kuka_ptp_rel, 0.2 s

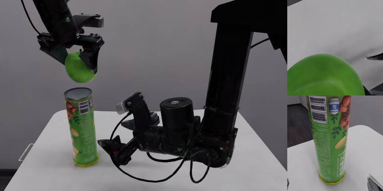R joints 57 121 33 77 0 -2, 248 87 123, 52 83 -21, 85 -53 0, 87. L joints -22 85 79 -59 2 7, 324 167 269, 34 -20 -92, -49 -87 0, 78. Camera -227 28 447, 91 -2 -42, -3 -100 0

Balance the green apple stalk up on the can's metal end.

R: PTP_REL {A1 -0.03, A2 -0.19, A3 0.01, A4 -0.15, A5 -0.04, A6 -0.06}
R: GRIP(87.8)
L: PTP_REL {A1 0.98, A2 -2.57, A3 -2.42, A4 -0.20, A5 0.42, A6 0.91}
L: GRIP(38.2)
